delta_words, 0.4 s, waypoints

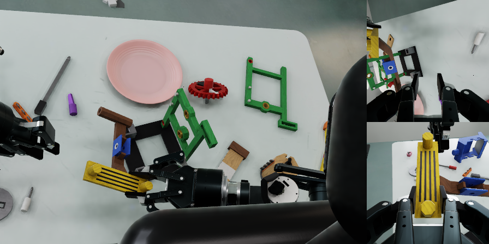R 100 703 240, -93 36 10, 10 -4 99, 35. L -62 708 292, 62 78 5, -78 62 -8, 34. Camera 857, 23 85 47, 96 -27 0

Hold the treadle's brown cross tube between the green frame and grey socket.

R left 19 down 51 tipaway 5 ccw 4 tipright 11 close 17 L left 41 down 30 away 2 tipaway 3 cw 6 tipleft 11 open 1
